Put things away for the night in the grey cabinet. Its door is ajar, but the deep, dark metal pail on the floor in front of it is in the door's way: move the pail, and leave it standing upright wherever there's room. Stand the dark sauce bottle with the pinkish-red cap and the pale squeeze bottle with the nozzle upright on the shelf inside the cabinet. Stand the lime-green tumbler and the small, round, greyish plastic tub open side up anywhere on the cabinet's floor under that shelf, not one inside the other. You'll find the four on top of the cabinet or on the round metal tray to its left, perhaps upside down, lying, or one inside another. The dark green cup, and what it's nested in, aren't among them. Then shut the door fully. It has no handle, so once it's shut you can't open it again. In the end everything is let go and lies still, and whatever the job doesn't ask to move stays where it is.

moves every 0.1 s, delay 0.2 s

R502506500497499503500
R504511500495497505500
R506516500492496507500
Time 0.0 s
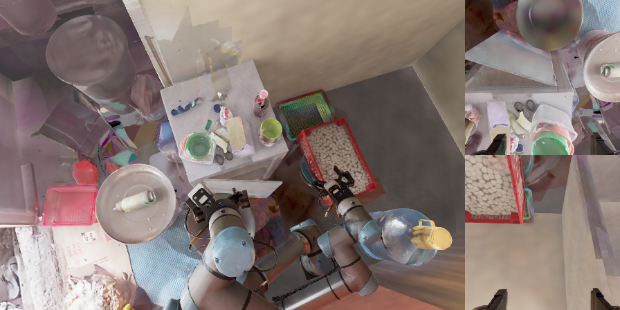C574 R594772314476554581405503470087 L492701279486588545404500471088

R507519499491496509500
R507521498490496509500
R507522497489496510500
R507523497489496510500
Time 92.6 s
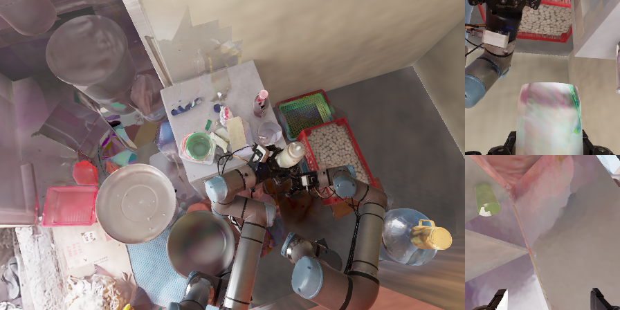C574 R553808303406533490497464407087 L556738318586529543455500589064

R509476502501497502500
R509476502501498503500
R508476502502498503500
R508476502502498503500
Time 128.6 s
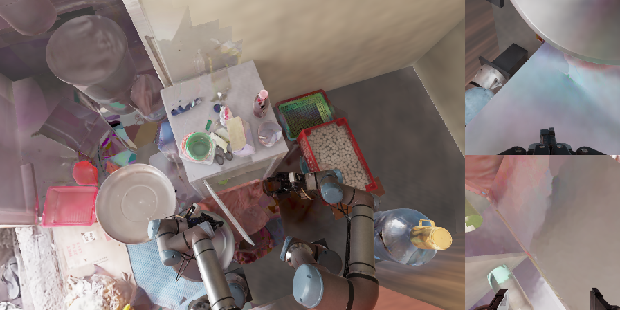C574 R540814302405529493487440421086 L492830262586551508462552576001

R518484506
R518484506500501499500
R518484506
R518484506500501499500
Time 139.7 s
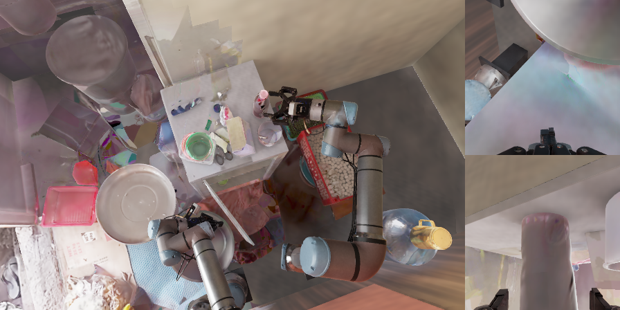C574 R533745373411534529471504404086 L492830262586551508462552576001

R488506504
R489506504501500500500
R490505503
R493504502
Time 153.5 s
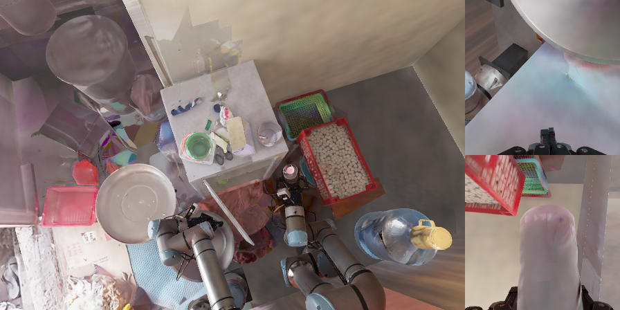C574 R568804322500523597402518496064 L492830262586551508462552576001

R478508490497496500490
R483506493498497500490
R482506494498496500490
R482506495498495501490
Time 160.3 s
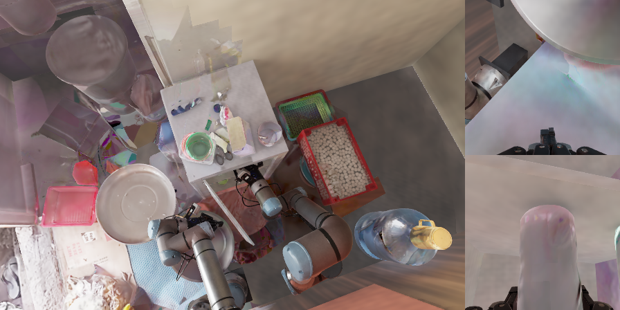C574 R513822343457534584412505453064 L492830262586551508462552576001

hold
R500501499500500500523
R500500499500500500523
R500500499500500500524
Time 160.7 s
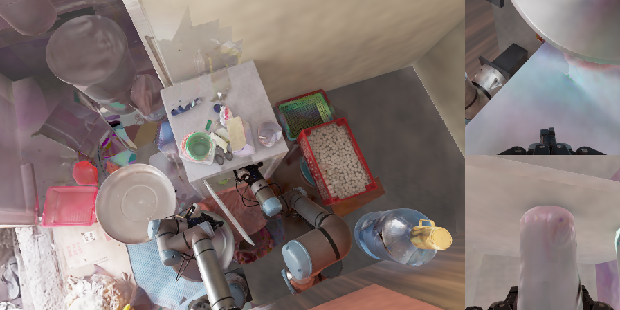C574 R513823343457534584412505453064 L492830262586551508462552576001

R500500500500500500524
R500500500500500500524
R500500500499500500508
hold
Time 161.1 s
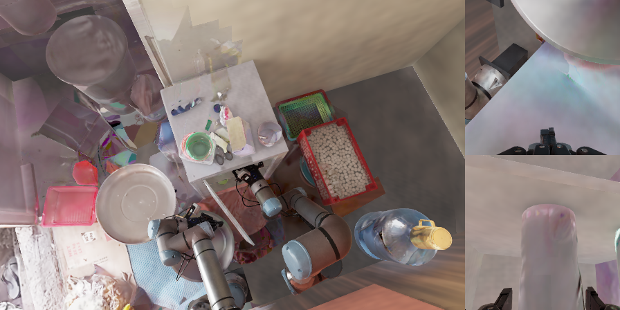C574 R513823343457534584412505453083 L492830262586551508462552576001

hold
hold
hold
hold
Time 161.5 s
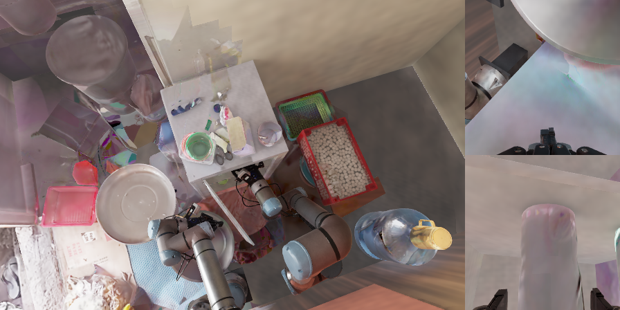C574 R513823343457534584412505453087 L492830262586551508462552576001

hold
hold
hold
hold
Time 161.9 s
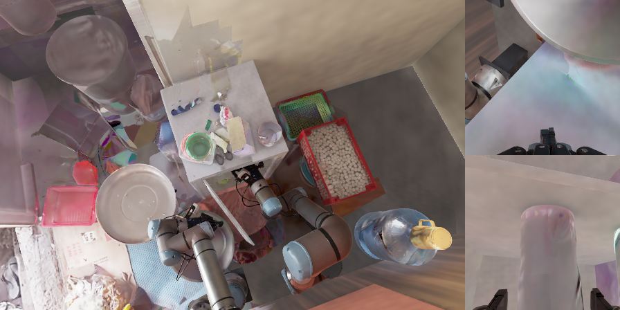C574 R513823343457535583412505453087 L492830262586551508462552576001

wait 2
R503498495
R505496490
R508494485
R509493481
R510492480
R509493481
R510494481
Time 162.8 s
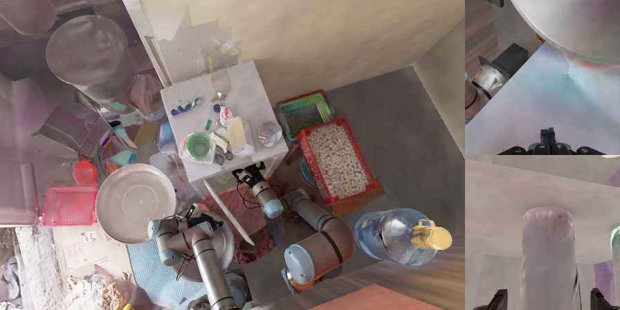C574 R514822340457535584412505453087 L492830262586551508462552576001

R511495480
R511495479500500499500
R512496478
R512496478499500498500
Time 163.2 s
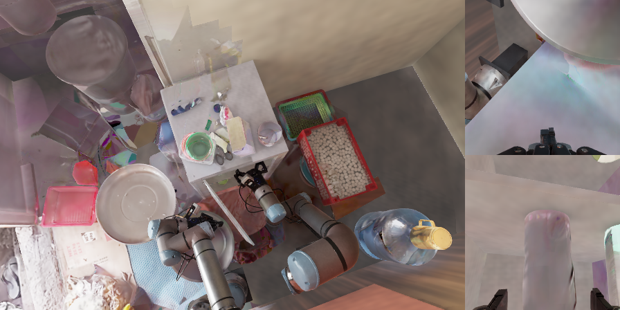C574 R516820336457534584412505453087 L492830262586551508462552576001

R512496478
R513497478
R511498481
R512501482498501498495
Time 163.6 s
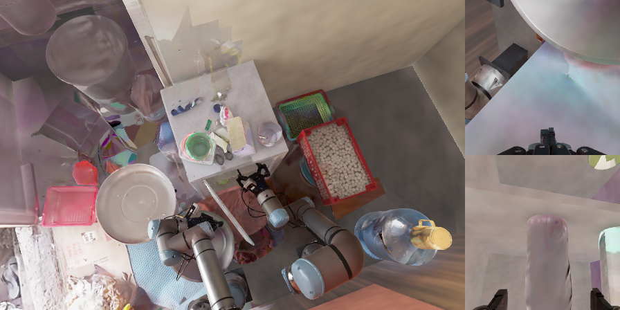C574 R519818331458535584412506453087 L492830262586551508462552576001

R512504483497501497495
R514507482497502496495
R515508482496502496490
R516509482496502496500
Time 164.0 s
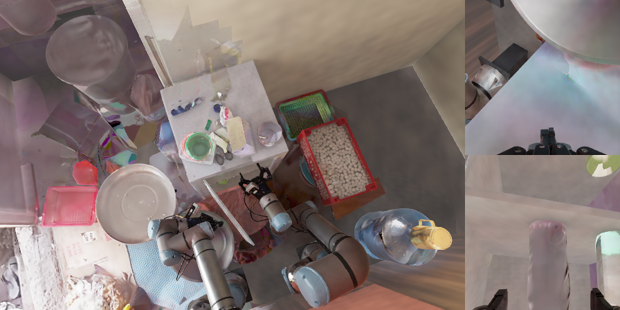C574 R522818326458536583412506453086 L492830262586551508462552576001

R516510481496502496500
R516510481496502496500
R514509484496501496504
R515510487496501496500
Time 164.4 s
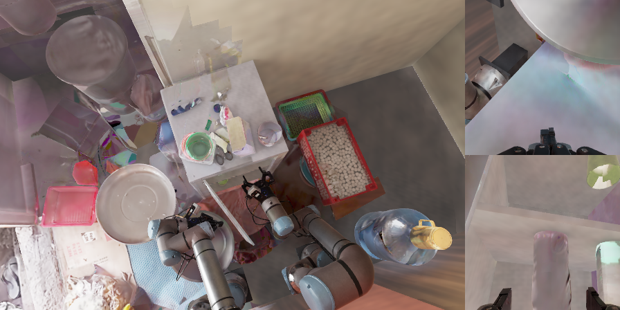C574 R525819323461540583411507454080 L492830262586551508462552576001

R516512489496501495500
R517513490496502495500
R518515491495502495496
R519515491495502494493
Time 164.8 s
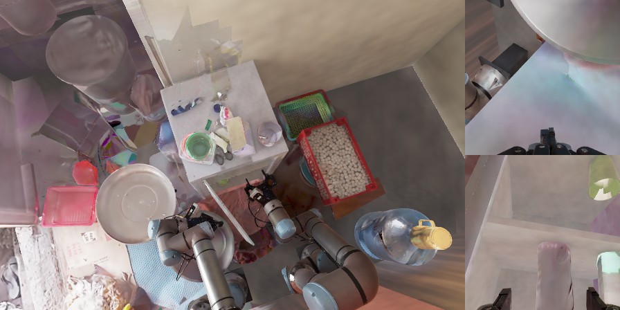C574 R529822319463544582411509455082 L492830262586551508462552576001

R520516491495502494493
R520516491495502494493
R519515491495502495500
R519515494495501495495
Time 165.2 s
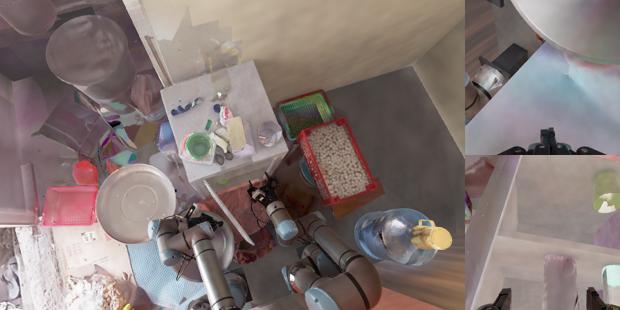C574 R533825317467548581411511457078 L492830262586551508462552576001

R520515497495501495495
R520515499495500495495
R521515501495500495490
R521515501495500495500
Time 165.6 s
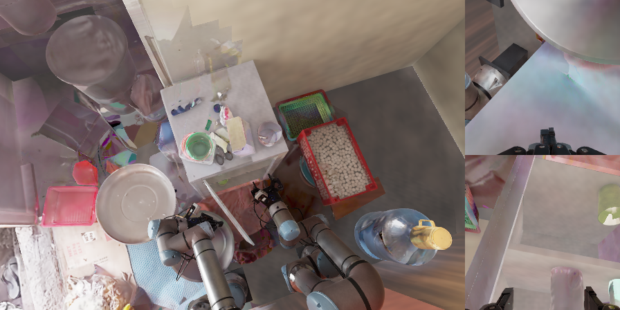C574 R538828316470553580411513457075 L492830262586551508462552576001

R521515501495500495500
R521516501495500496500
R520515501496500496504
R520514503496499496500
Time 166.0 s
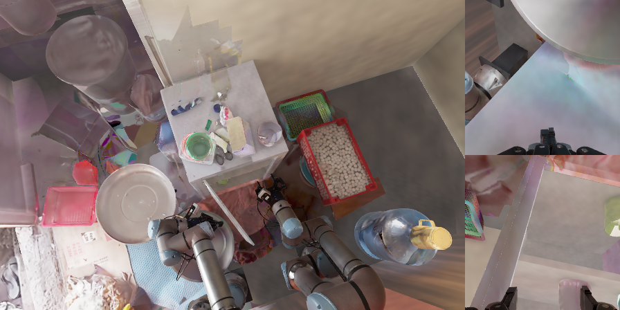C574 R542831316472556578411515457069 L492830262586551508462552576001

R520513505496498497500
R520513507496497497500
R520512508496497497496
R520512509496497497494
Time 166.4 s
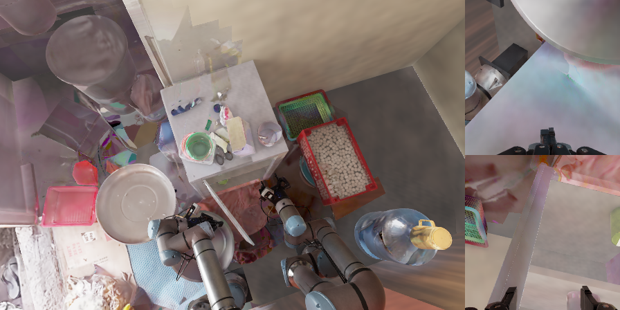C574 R548834317473560576412517456071 L492830262586551508462552576001

R520512509496496497494
R520512509496496497494
R516511507497497498500
R516509507497496498496
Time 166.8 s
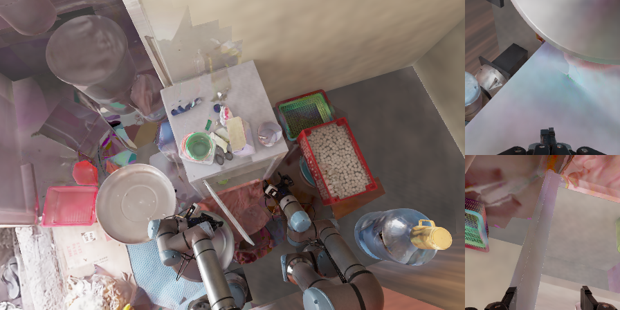C574 R552837320473563573413517453068 L492830262586551508462552576001

R516508508497495499500
R517508510497494499500
R519508511497493499490
R519508512497493499500
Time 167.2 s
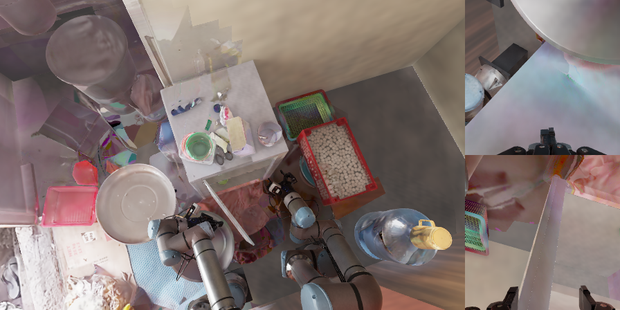C574 R557839322472565571415518450066 L492830262586551508462552576001

R520507512497493499500
R516505510498494499500
R516503510498493500500
R516501511499491500500
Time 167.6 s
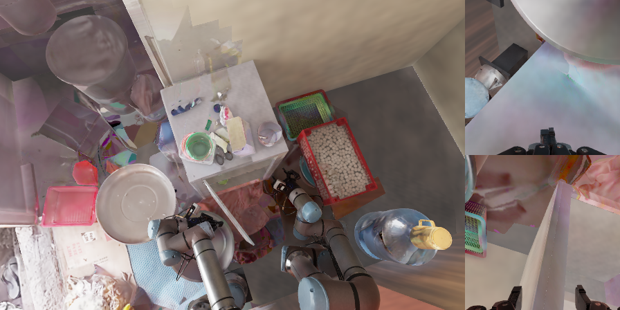C574 R561841324469566568418517445060 L492830262586551508462552576001

R516499512499490501500
R517498514499489501500
R518497514499488502500
R515498511499490501500
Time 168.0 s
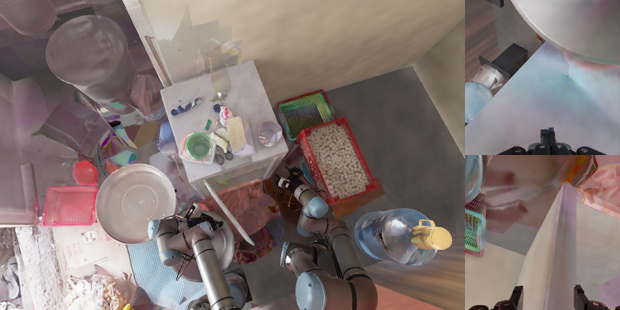C574 R565841327464568564422516439057 L492830262586551508462552576001

R514494511499490502500
R512491511499490502500
R512488512500489503500
R512486512500489503500
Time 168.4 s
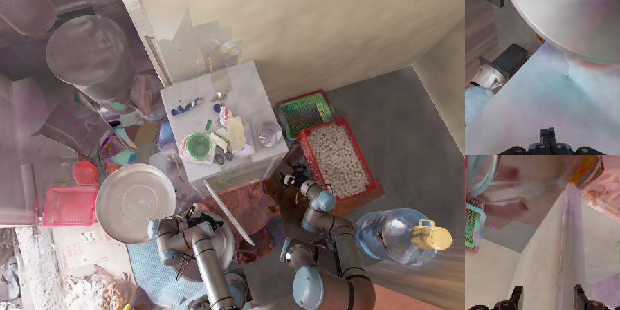C574 R568841330458568561427515433057 L492830262586551508462552576001

R512485513500488503500
R510488510500491503500
R508486509500491503491
R507484509500492503491
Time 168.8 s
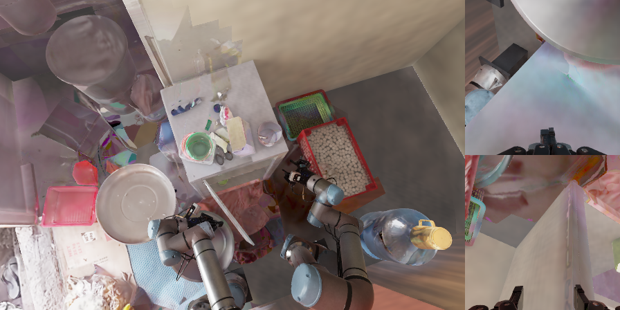C574 R571838333452567557433514427057 L492830262586551508462552576001

R506482509500492503491
R505480509500492502490
R505479509500491502495
R505478509500491502500
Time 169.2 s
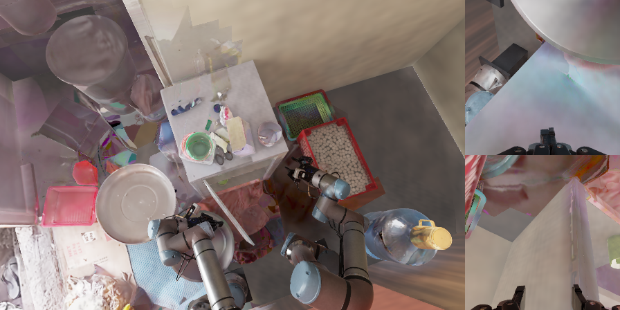C574 R574834336445565552439512422050 L492830262586551508462552576001

R504483507500493502500
R503482506500494502500
R502482505500494502500
R501480505499494502500
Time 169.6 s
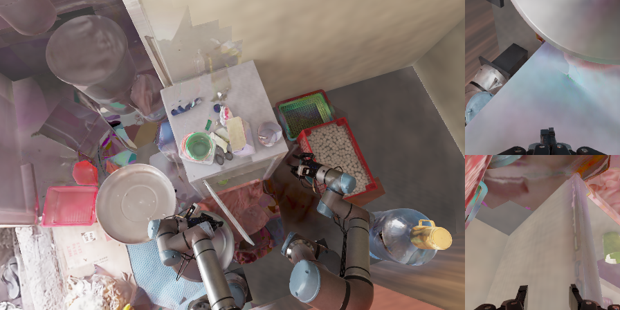C574 R575829338441565549444511418047 L492830262586551508462552576001

R500478505499494501500
R500477505499493501500
R500476505499493501500
R500476505499493501500
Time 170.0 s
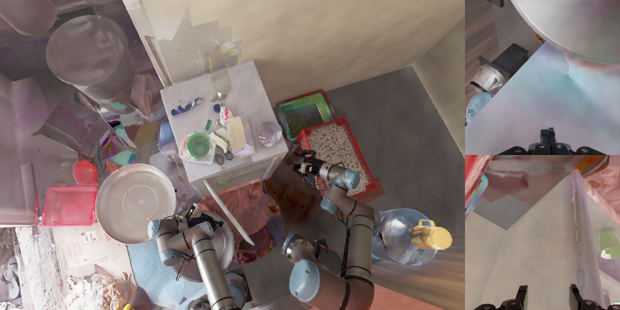C574 R575824339438564545448510415047 L492830262586551508462552576001

R500481504499495501500
R500481503499495501493
R499481502499495501493
R499479501499495501493
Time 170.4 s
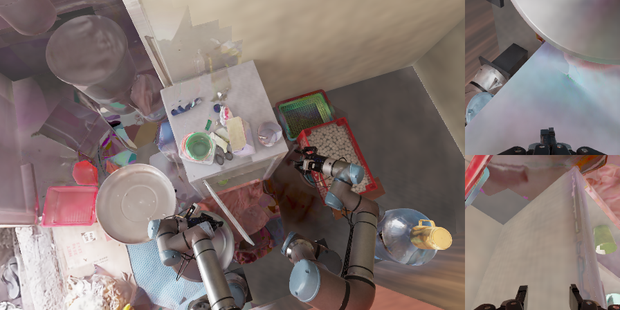C574 R576819340435564542453509412047 L492830262586551508462552576001

R498477501499495501490
R498476501499495501500
R498476501499495501500
R498475501499494500500
